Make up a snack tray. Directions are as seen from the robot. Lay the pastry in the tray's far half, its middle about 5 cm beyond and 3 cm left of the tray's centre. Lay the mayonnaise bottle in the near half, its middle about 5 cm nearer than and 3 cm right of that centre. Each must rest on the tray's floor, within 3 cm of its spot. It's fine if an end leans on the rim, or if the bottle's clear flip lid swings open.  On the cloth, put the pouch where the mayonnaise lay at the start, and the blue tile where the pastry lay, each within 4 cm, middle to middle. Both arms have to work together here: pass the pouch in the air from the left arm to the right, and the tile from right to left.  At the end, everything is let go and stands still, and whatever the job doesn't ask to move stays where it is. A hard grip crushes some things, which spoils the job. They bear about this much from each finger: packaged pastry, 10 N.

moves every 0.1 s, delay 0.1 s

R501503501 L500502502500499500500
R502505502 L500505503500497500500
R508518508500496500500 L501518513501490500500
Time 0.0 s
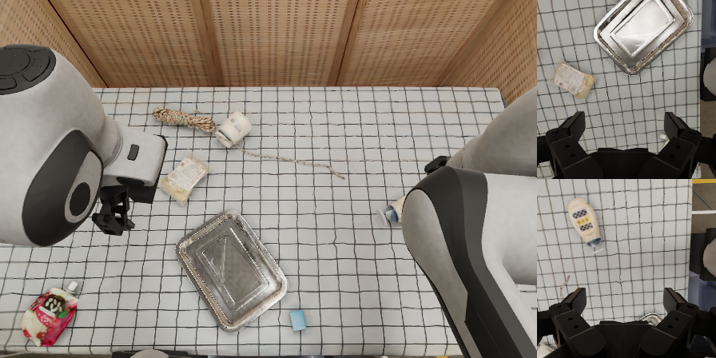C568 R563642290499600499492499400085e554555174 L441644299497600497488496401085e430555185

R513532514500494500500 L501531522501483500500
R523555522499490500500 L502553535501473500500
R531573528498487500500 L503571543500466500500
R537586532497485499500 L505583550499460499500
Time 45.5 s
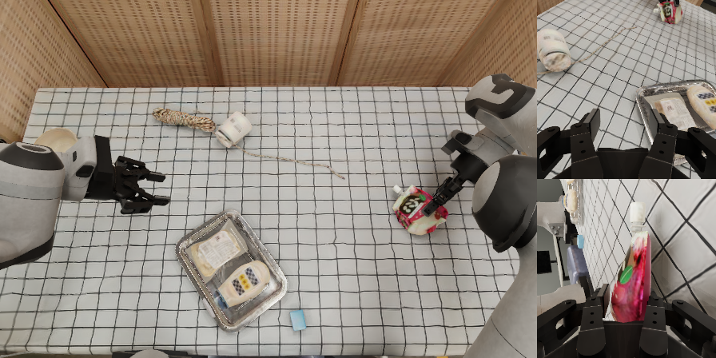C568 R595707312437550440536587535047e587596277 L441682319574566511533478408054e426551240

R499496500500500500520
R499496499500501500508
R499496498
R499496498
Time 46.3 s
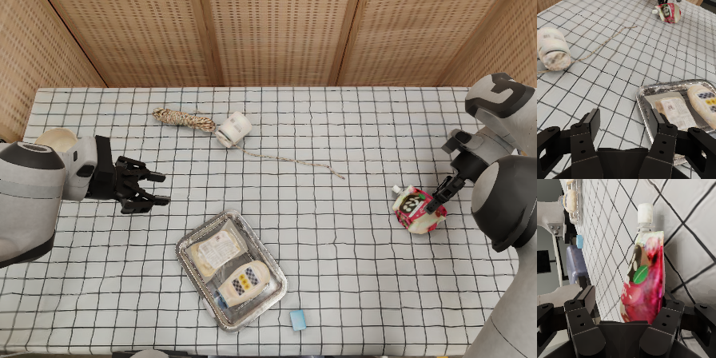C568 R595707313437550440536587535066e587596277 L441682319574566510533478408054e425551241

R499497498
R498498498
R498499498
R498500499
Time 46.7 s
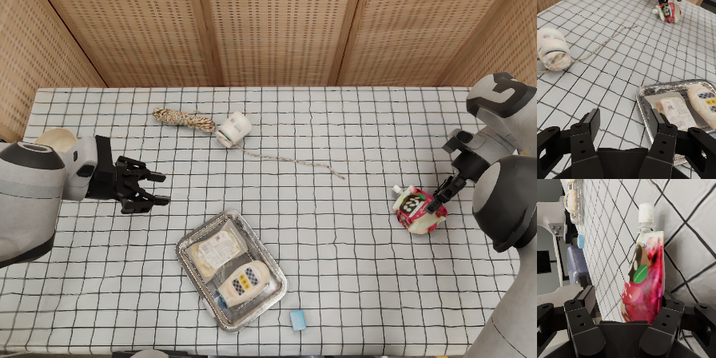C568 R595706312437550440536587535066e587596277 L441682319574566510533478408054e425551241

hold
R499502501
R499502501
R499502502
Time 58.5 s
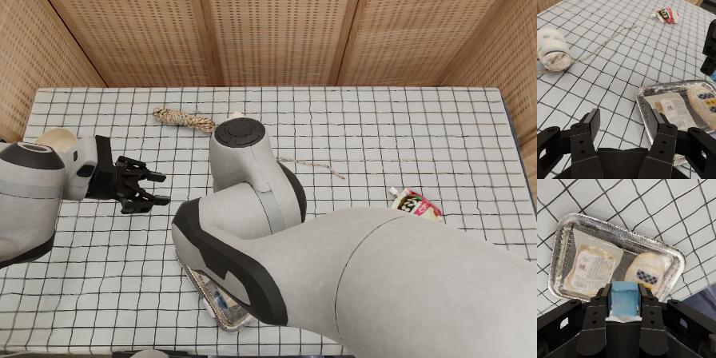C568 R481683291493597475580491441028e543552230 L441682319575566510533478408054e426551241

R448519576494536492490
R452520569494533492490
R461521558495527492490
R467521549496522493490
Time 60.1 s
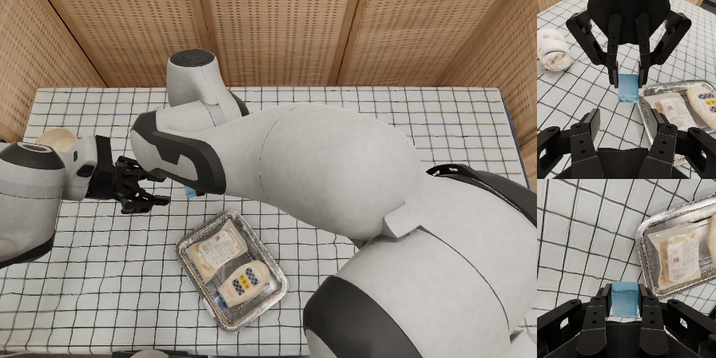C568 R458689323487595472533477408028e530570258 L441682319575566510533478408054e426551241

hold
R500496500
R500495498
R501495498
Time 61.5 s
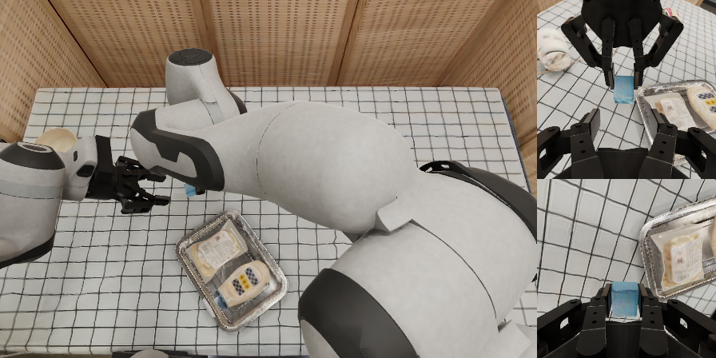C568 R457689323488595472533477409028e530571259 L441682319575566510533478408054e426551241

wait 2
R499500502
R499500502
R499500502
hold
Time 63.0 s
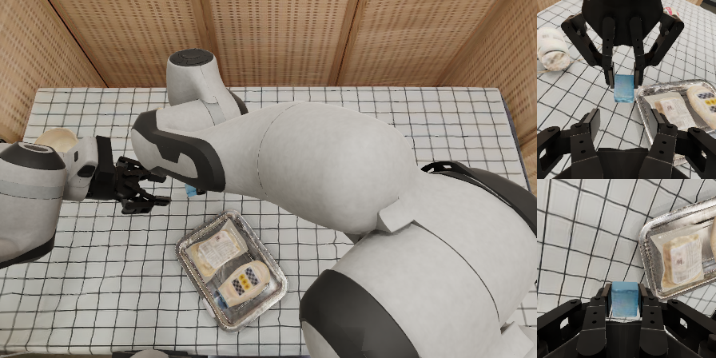C568 R458689323488595472533477408028e530570259 L442683319574566510532478408054e426551241

L526521508
L522522508
L517521508
L513519508
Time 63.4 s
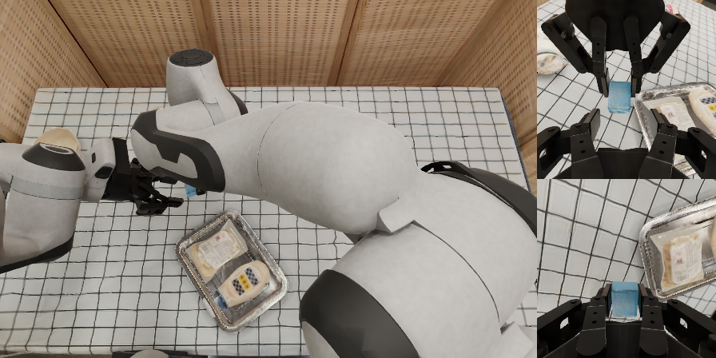C568 R458689323488595472533477408028e530570259 L447686319574567509532477408054e427551242

L510517508
L508514508
L507512509
L506510509
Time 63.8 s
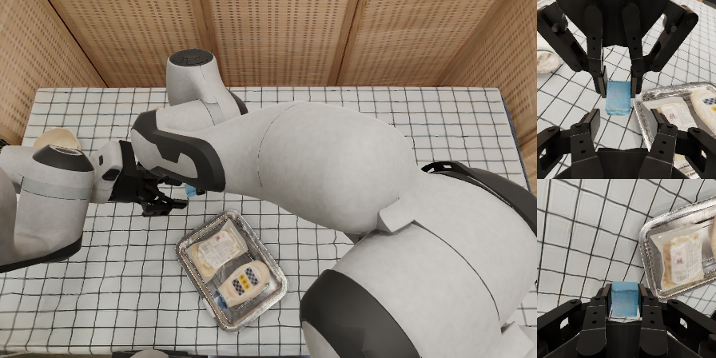C568 R458689323488595472533477408028e530570259 L449688319574567509532477408054e427552244

L506509509
L506509509
L506509509
L505509508
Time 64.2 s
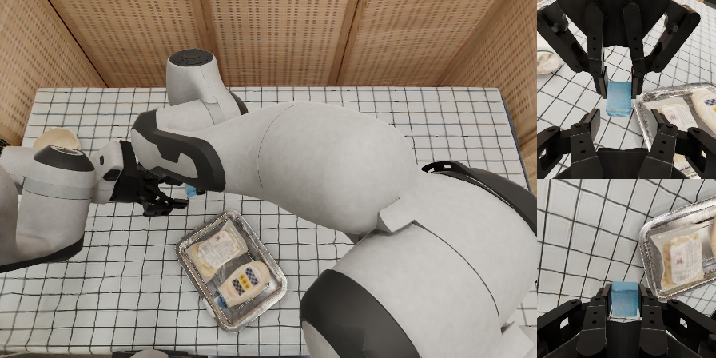C568 R458689323488595472533477408028e530570259 L450688319574567510533477408054e427552245

L503507507
L501504506500500499460
L499501504500500499460
L499498502500500499460
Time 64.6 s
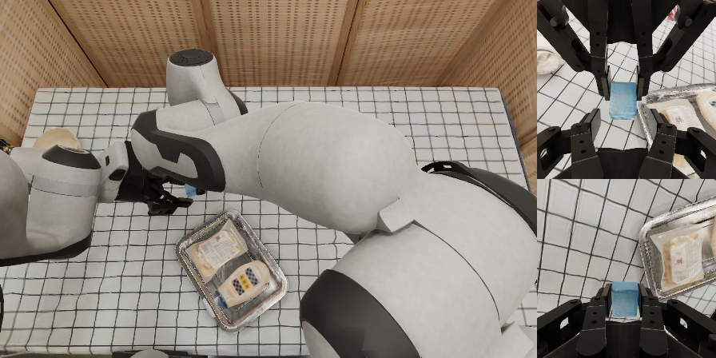C568 R458689323488595472533477408028e530570259 L451691321574566510532477408046e427553248

L499497500500500499462
L499496499500500499473
L499496499500500499473
L499496499500500499473
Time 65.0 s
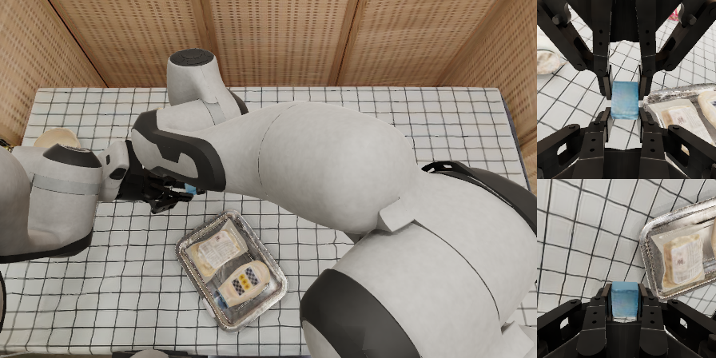C568 R457689324488595472533478408028e530570259 L451691321575566510532477408027e427554249

L499496499
L499496499
L499496499
L499496499
L500496499
L500497499
L500497499
L500497499
L501497499
R501502499 L501497499
R501502499 L501497499
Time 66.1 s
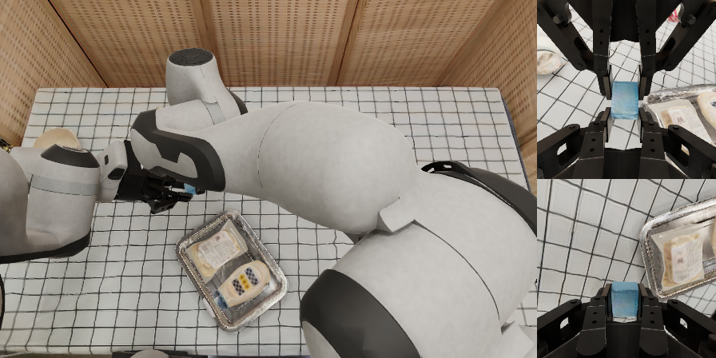C568 R457689324488595472533477408028e530570259 L451691321575565510532477408027e427554249

R501502499 L501498499
R501502499 L501498499
R501502499 L501498499
R501502499 L501498499
R501502499 L501498500
R501502499 L501498500
R501502499500500500526 L500498500
R501502499500500500526 L500498500
R501502499500500500526 L500498500
R500501500500500500520
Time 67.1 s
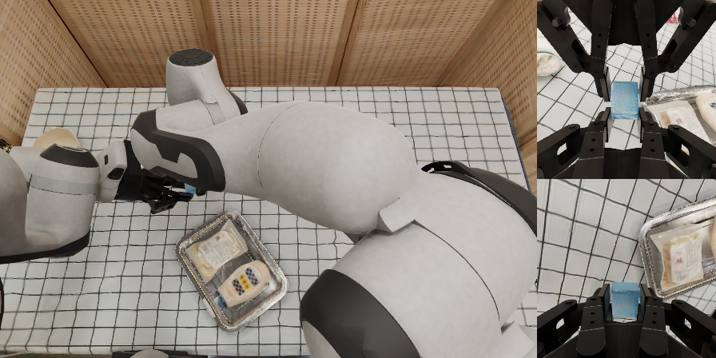C568 R458689323488595472533477409040e530570259 L451690321576564510532477408027e427554249

R498499503501500500508 L497506498
R497497505 L497510496498499502490
R497497505 L498511495498499502490
R497497505 L498511496498499502490
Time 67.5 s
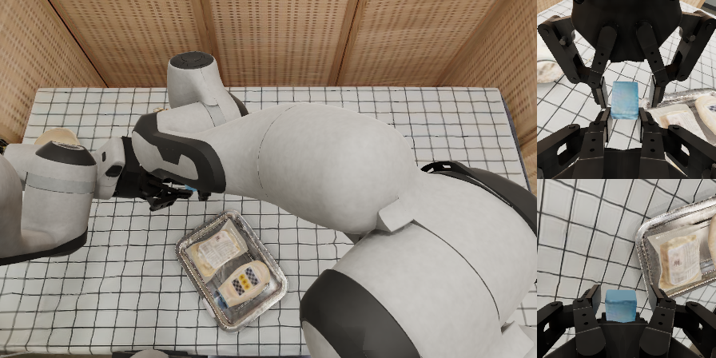C568 R458690322488595471533476409054e530570259 L451688322576564511531478408027e427553247

R497497504 L498510498
R498498504 L499507500
R499499502 L500505502
L501503502
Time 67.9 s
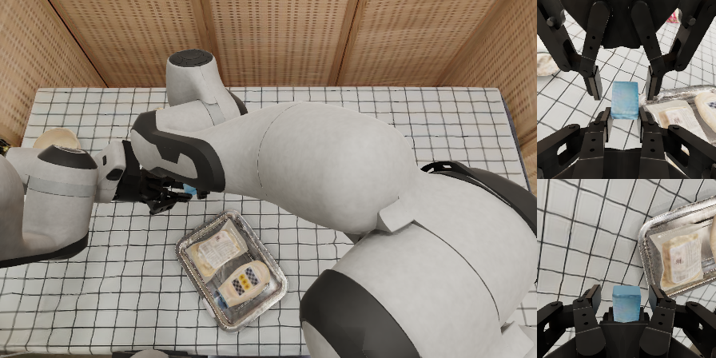C568 R457689323488595472533477409054e530570259 L451690320575565510533477408027e427553247

R501499501 L501502503
R502497502 L501501503
R505489504 L502500504
R509481506 L502499504
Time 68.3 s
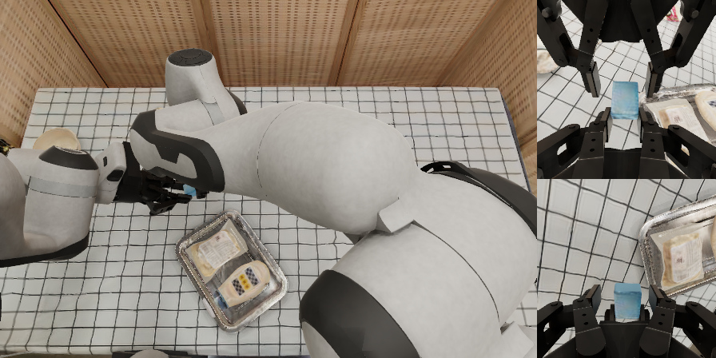C568 R457689323488595472533477408054e530570259 L450690320575566510533477408027e427553248

R525473509500500500531 L500502506501500501490
R541467510499500499531 L497504508502500502490
R556464510499500499530 L489515519505499507490
R566465509499499500519 L481524529508499511490
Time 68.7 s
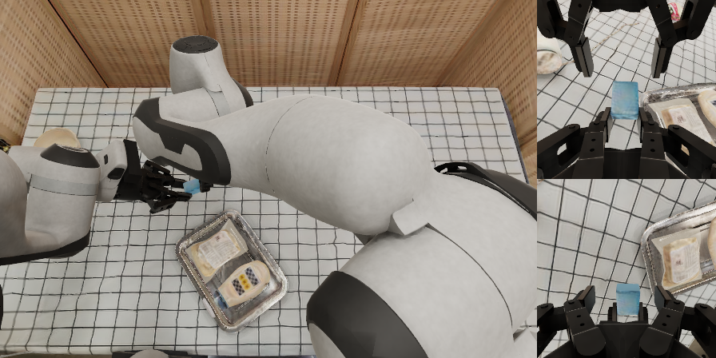C568 R461683327487595473532478408072e532569258 L450691322573567511533478408027e427554249

R563471504499499500508 L477530536510499513490
R556477498 L477533540511499514490
R543484493 L481533534510500511490
R531488490 L484532529509500509490
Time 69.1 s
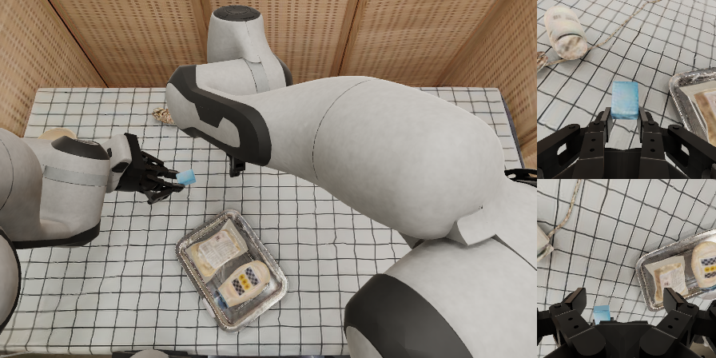C568 R478675333487596474531479407085e538564255 L443698331563576517537490407027e427556255

R521492488 L489530520507500506490
R515495488 L492528514505500504490
R511496488 L495523508504500502490
R510497489 L498519506503500501490
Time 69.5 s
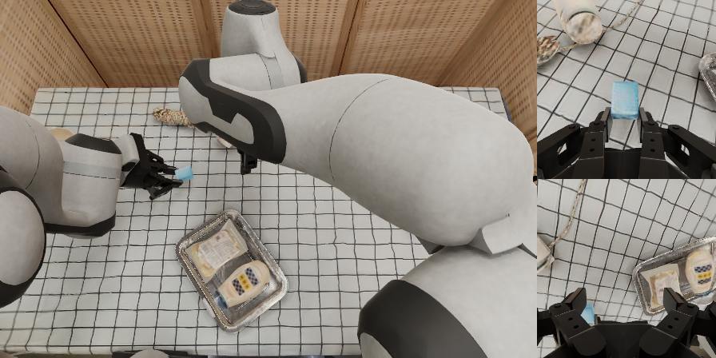C568 R482673333488596474532479408085e540562253 L440707336558579520537497407027e427561263

R509496489 L498514505503500500490
R509496489 L499510504503500500490
R508496491 L499507504504500500490
R506496493 L498505504504500500490
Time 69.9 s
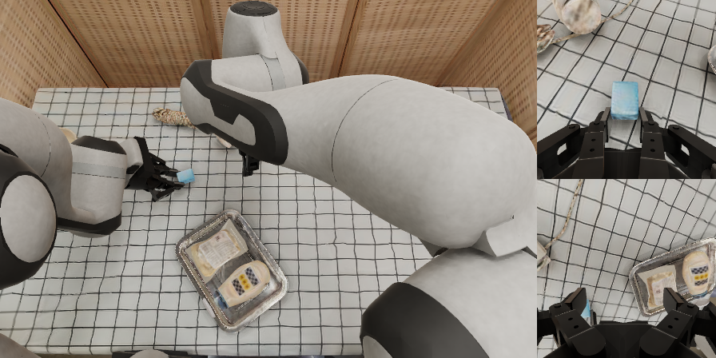C568 R483673332488595473532478408085e541562252 L440712336557579520537497407027e427564267

R503498496 L498503503503500500490
L498501503503499500490
L498500503503499500490
R498502502 L498499503503499500490
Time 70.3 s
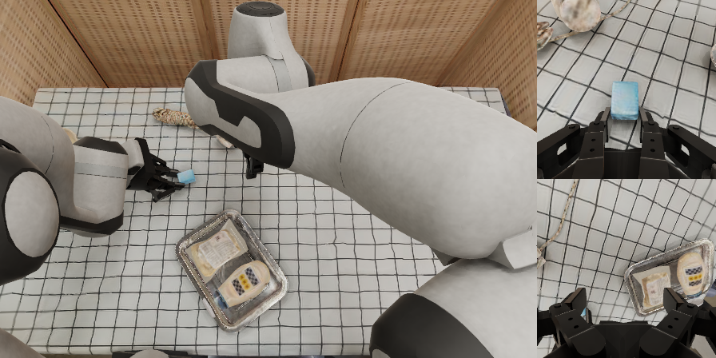C568 R485672330488595472533477408085e542560250 L440713337557579520536497407027e427564268

R498502502 L498499503503499500490
R498501502 L499500502
R498501502 L499500501502500500527
R498501502 L499500500501500500527
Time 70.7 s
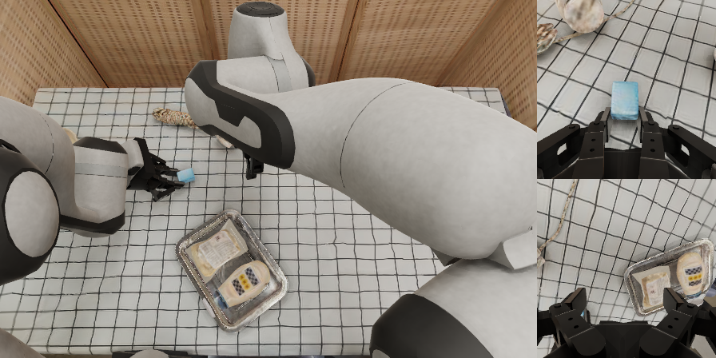C568 R485672330488595472533477408085e542560250 L439713338557579522537499407027e427565268

R498501502 L500500499500500500527
R498501502 L500500499500500500520
R498501502 L500500499500500500508
R498501502
